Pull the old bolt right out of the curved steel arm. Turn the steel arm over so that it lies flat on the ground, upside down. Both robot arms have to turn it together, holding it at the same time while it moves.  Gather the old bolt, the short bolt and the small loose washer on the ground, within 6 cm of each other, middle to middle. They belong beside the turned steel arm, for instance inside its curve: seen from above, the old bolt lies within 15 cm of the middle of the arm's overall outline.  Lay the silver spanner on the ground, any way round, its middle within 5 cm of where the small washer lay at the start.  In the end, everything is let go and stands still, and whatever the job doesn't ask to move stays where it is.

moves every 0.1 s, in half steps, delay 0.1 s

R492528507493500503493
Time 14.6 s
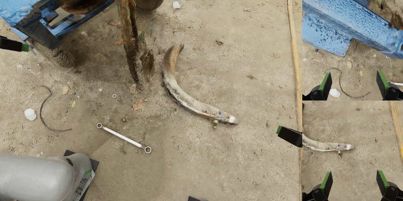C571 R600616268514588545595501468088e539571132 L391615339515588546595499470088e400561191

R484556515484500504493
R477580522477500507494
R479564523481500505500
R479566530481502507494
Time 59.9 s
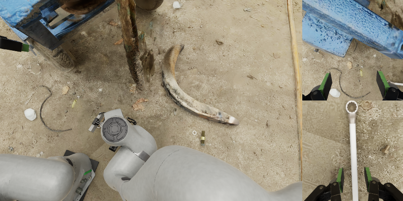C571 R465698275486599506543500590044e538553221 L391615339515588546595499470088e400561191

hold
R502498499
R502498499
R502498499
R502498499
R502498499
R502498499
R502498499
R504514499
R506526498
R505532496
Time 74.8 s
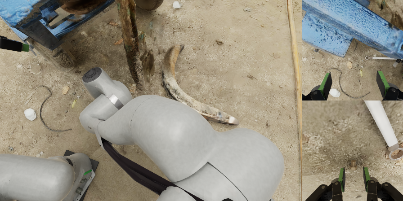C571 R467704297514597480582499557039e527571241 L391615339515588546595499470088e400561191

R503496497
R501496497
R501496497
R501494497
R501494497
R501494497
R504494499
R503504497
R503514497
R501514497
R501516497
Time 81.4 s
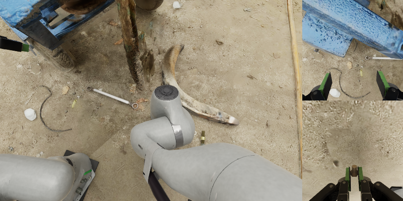C571 R513693271497596473598498481017e549547210 L391615339515588546595499470088e400561191

R581490492506542500490
R565488491506534500490
R572488493504538500490
R577488493504542500490
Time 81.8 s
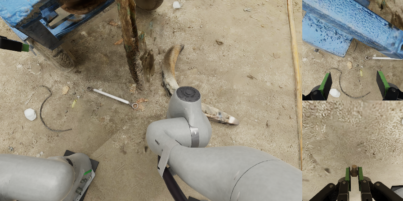C571 R524694271493596474593497464017e552547208 L391615339515588546595499470088e400561191

R564488494504534500490
R572490493505538502490
R577492493507542502490
R562490493506536500490
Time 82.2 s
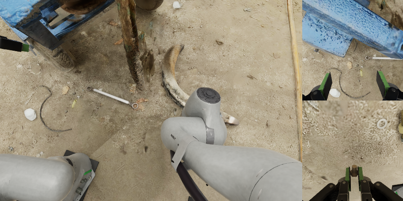C571 R535695272488596477584498447017e555546206 L391615339515588546595499470088e400561191

R568494492504538500490
R573496495504542500490
R569510496504540500490
R562522493504534500490
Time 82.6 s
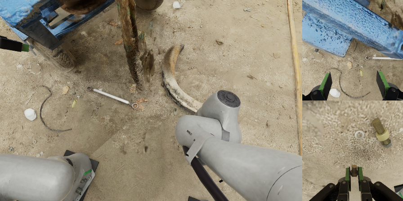C571 R546696273484597480573497431017e557546206 L391615339515588546595499470088e400561191

R538520492504524500490
R518530491503514501490
R503534492503508501490
R500538494
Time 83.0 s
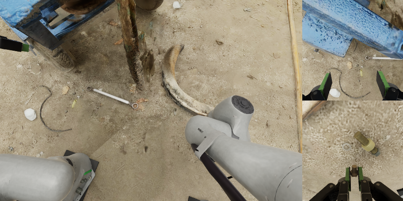C571 R551700272483597483565498424017e559546208 L391615339515588546595499470088e400561191

R498536494
R496530495
R494524496
R493514498
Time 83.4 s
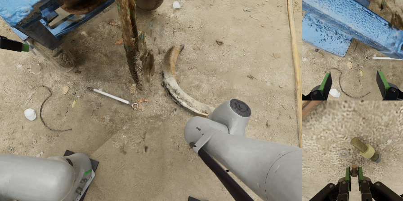C571 R552705272483597483563498423017e558548213 L391615339515588546595499470088e400561191

R491512499
R490514502
R490514502
R490514502
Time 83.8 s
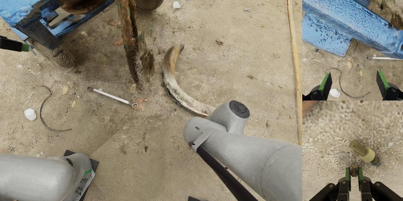C571 R552707271483597483563498423017e558548215 L391615339515588546595499470088e400561191

R490508502
R490504502
R489500504
R489498504
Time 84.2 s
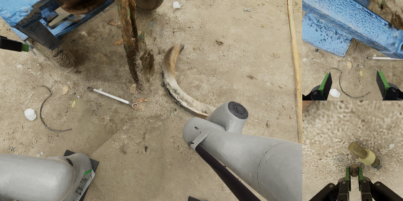C571 R552708271483597483563497423017e558549216 L391615339515588546595499470088e400561191

R489498504
R489498504
R491498506
R491498506
R493498503
R493498503
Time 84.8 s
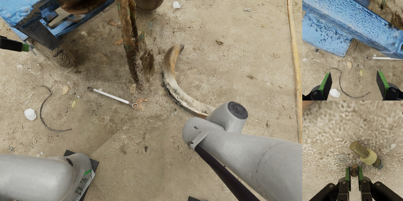C571 R552708271483597483564498423017e558549216 L391615339515588546595499470088e400561191

R494498502
R494498502
R494498502
R494498502
R494498502
R496498501
hold
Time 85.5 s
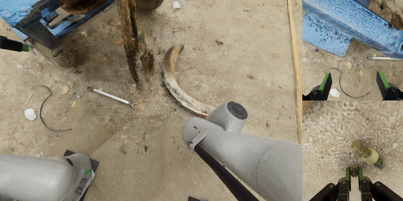C571 R551708271482597483565499424017e558549216 L391615339515588546595499470088e400561191

hold
hold
hold
R502498499500502500514 L501498470498512501500
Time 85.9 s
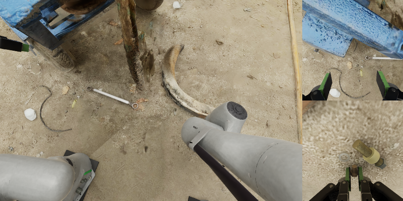C571 R551708272482597484565499424017e558549216 L391615338515588545595499470088e400561190

R502500499500502500513 L502494439496522501500
R502500499500502500513 L502490418496530501500
R502500499500500500507 L500482401498536501500
L498478391498538501500
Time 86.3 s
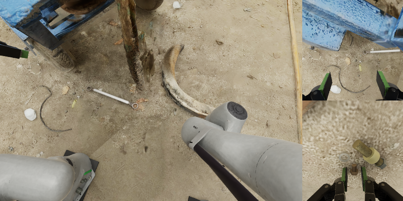C571 R551708272482597484565499424030e558549216 L392615331519590539591498459088e399564186

L499480393501538502500
R504474500 L499482393501538502500
R505450502500502500500 L499484395501538502500
R508430503 L499486399499536503500
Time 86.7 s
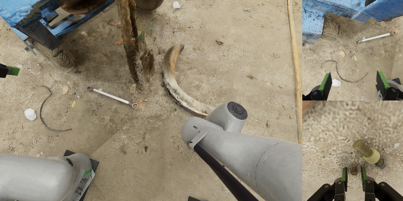C571 R551706273481597484565500424030e558548214 L392613313527591531580497440088e397574177

R513422506498510501500 L499486399500536504500
R521424509497516499500 L499486399500538504500
R525434509497518497500 L498488402500536504500
R534452515495526498512 L502490400499538503500
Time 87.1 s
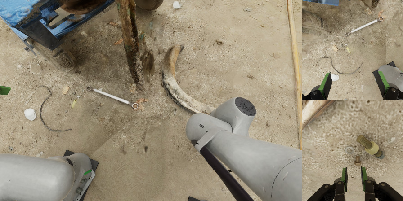C571 R551698275479597487561502420030e559546208 L393612301530592523569496428088e396581172

R538466519495532498512 L506490401499540503500
R539476521494532500511 L506492412501536504500
R541482527494536500509 L526498423502538506500
R539486534493542503508 L546506430503542507500
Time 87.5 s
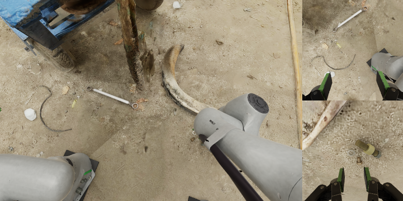C571 R557694279477597490549503413042e560546205 L394611287533593515555494417088e395587168

R529490529493538505508 L550508448504536509500
R527496530491536506508 L570516464504534511500
R527500530491536506507 L584524473504534511500
R528500534491538506507 L598530476504536511500
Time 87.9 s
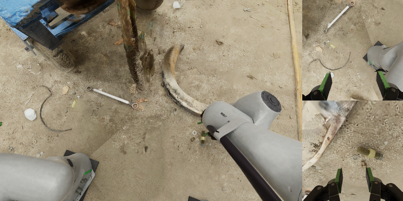C571 R561693284473596495532504405056e561546206 L401611281530595509540496408088e393592167

R521502526493530505500 L581526481505528507500e491532488
R523502525493530505508 L581528483505528507500e494528490
R524500527491532506508 L586528483507528506500
R528500532491536506508 L597532483505532507500
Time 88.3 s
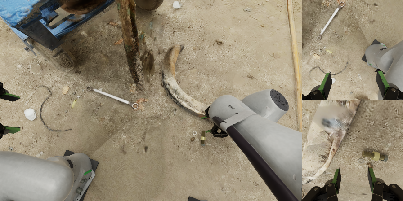C571 R565692288471596498519504402064e562547209 L412614278525597504527497404088e391593167

R523500525493530503500 L581528487507526506500
R524502527493530505507 L582528491509528505500
R524502529493532505507 L590528493508530503500
R528500534493534505507 L600530491509532505500
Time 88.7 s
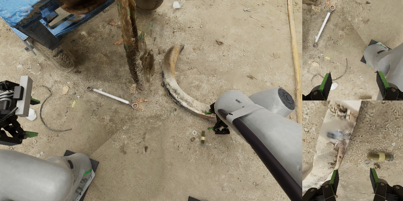C571 R568692293468595503503504400072e563547211 L426618276520598500511498401088e388592168

R524502529493528505500 L581528492508526503500e474508506
R524502529493530505508 L581528494506526504500
R525502531493532505508 L586528494504528505500
R528502534493536505507 L595530495505530507500
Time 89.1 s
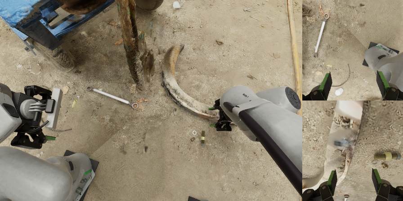C571 R571691297467594506491503400079e564548213 L436620274516599500500500400088e385591170

R526502528493530503500 L580526496502526506500
R529504529494530502507 L583528497500526506500
R530504531495534504508 L587528498498528507500
R532504537495536504508 L598532498497532508500
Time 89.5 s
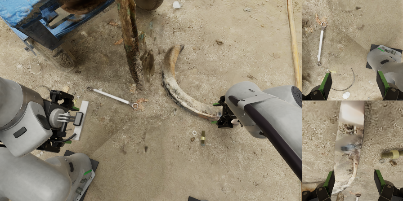C571 R575691302466593511475502403087e565549215 L448624273511599501485502401088e382587174

R527504530495530504500 L581528498497526508500
R521504520494520502500 L582532502496528506500
R513506512494512500500 L587532507495528504500
R507506508496510500500 L597534507495530504500
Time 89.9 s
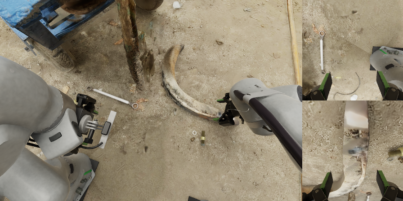C571 R577691304466593513468502405087e565549217 L458628272507600500474501403088e382579179

R506504504496508500500 L578526506495524504500
R506504504496506500500 L577530510491522504500
R503504503496506500500 L580536518489524500500
R503504503496506500500 L589544523488526498500
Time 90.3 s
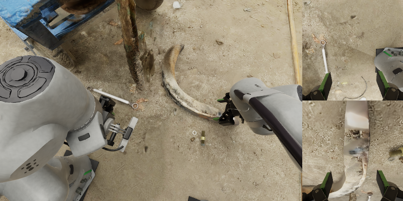C571 R577691304466593513467502406087e565549217 L467634274504600498463499407088e385569187

R503504503496506500500 L574538518489520500500
R503504503496506500500 L575542520487520501500
R503504503496506500500 L579544525488522498500
R503504503 L586550528488524496500
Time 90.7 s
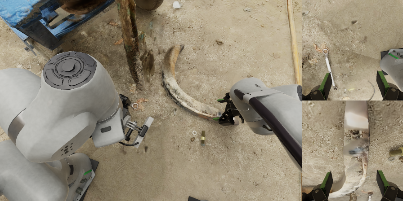C571 R577691304466593513466501406087e566549217 L476640277502600494454496411088e391560197

R503504503 L573542523488518496500
R503504501 L576546524488518498500
L579548527488518498500
L587552530488520496500
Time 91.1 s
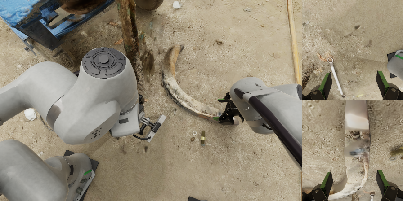C571 R578691305466593513464500407087e566550218 L485647281501600490446492416088e400552208

L574544524488516498500
L576546528490514497500
L579548536495512498500
L582552543497512497500
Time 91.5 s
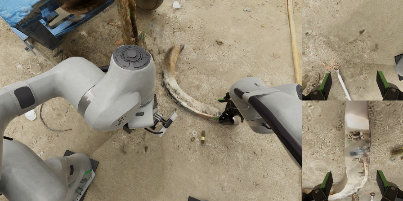C571 R578691305467593513464500407087e566550218 L494654285501599486440490421088e409547220

L566542536497510499500
L563544544500508500500
L564546554504506500500
L570550563506504500500
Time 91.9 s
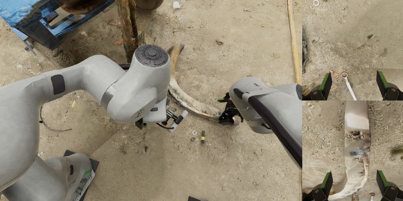C571 R578691305467593513464500407087e566550218 L504661290501599486436490423088e419545232

L557544553
L560546554505500502500
L563548557507500502500
L572552562507500502500
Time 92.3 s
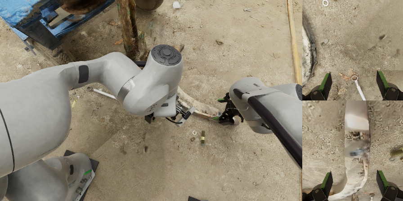C571 R578691305467594513465500406087e566550218 L511667296501599489435492424088e426545241

L561544551
L562548553504498500500
L566550558506498500500
L572552562508498499500
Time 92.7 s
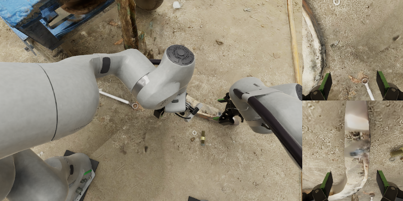C571 R578691305467594512465500406087e566550218 L520674304500600492435494424088e434548253

L561544551506498500500
L563548550506498500500
L568550553506498500500
L571552556508498499500
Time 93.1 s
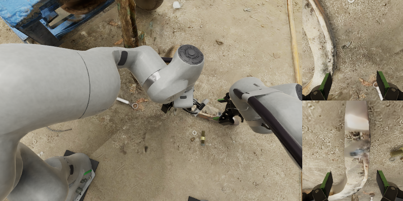C571 R578691305467594512465500406087e566550218 L527679310500600494435496424088e440552261

L563546546506498500500
L558544544
L553540541506500500500
L546534540506500500500
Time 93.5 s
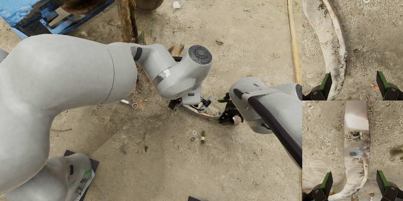C571 R578691305467594512465500406087e566550218 L535685316500600496435497424088e446557268

L540530536506498500500
L536526531506498500500
L530522527506498500500
L527520524506498500500
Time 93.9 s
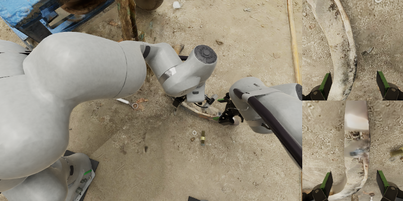C571 R578691305467594512465500406087e566550218 L539688318500600497435497424088e449560272

L524518523506498500500
L522518523506498500500
L522518523
L519516521
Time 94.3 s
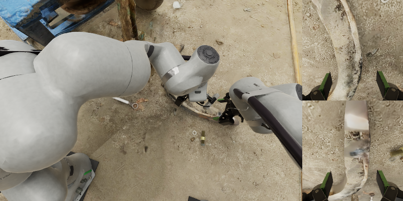C571 R578691305467594512465500406087e566550218 L541690320500600498435498424088e451562273

L516514518
L512510515
L509508512
L509508512
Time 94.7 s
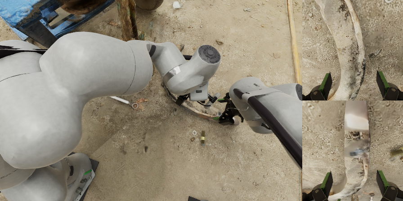C571 R578691305467594512465500406087e566550218 L542690321500600498435498424088e452563274

L508508510
L506508510
L506508510
L507508512
L507508512
L506508510
L506508510
L506508510
L506508510
L506508510
L507506508
L507504506
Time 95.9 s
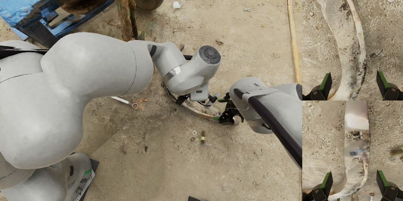C571 R578691305467593512465500406087e566550218 L542691322500600499435499424088e453564274

L504502505
L501500504
hold
hold
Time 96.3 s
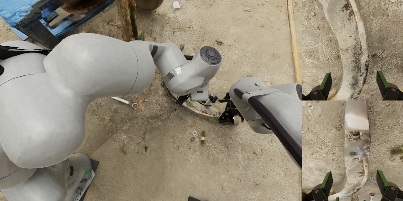C571 R578691305467593512465500406087e566550218 L543691322500600500436500424088e453564274

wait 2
R499510496 L499510496
R497522493 L497522493500502500500
R497532493 L497530493
R498540494 L495536493
R500546500 L495536493
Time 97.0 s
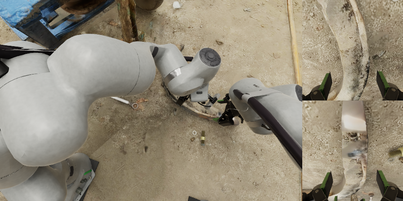C571 R577693303466594511465498406087e566550219 L543694322500600500435500424088e454565275

R500552506 L494536496
R502556510 L494536496
R501560513 L494536496
R501560513 L494538496
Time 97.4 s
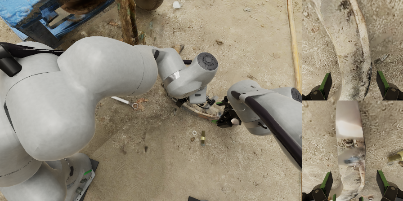C571 R577697302466594510464498407087e566551222 L543700322500600500435500424088e456568277

R501560514 L494538496
R503556518 L494536496
R504554520 L497532497
R504544522506502500495 L497522497500500500495
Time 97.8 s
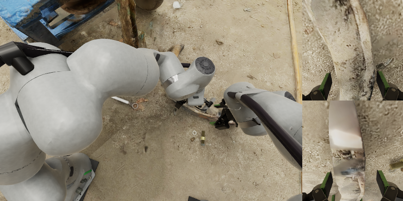C571 R577703301466594510465497407087e566553226 L543706322500600500435500424088e458570278

R504538520506502500495 L497514497500500500495
R505530519506500500460 L497506499500500500460
R505524517506500498460 L497500499500500500460
R503520518506500498460 L498498501502500499460
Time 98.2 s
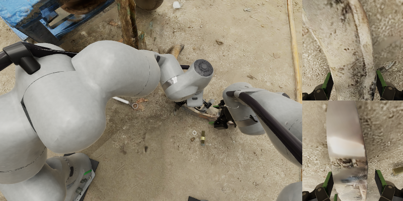C571 R577705302466593511464498407068e567554228 L542708321499600499435499424066e459571279

R502520516506500498460 L500498500502500499460
R497522508503500501460 L501498502502500499460
R497522508503500501460 L501498502502500499460
R497522508503500501460
